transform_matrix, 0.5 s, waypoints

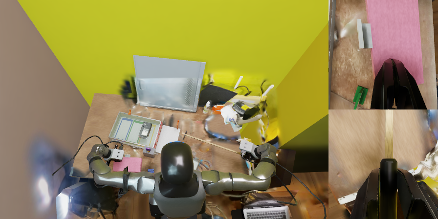R 159 -373 111, 15 31 -94, 90 -44 0, 18. L 168 306 67, -10 -44 -89, -98 19 1, 0. Camera -143 41 1156, 50 1 -87, -3 -100 -2
right matrix: 0.411 0.900 0.147 0.159 0.845 -0.436 0.308 -0.373 0.341 -0.002 -0.940 0.111; gripper: 0.018
left matrix: -0.166 -0.981 -0.098 0.168 -0.879 0.192 -0.436 0.306 0.447 0.014 -0.894 0.067; gripper: 0.000

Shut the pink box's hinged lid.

right matrix: 0.411 0.899 0.149 0.160 0.845 -0.437 0.307 -0.373 0.342 -0.001 -0.940 0.110; gripper: 0.000
left matrix: -0.172 -0.981 -0.088 0.176 -0.881 0.193 -0.432 0.306 0.441 0.003 -0.898 0.060
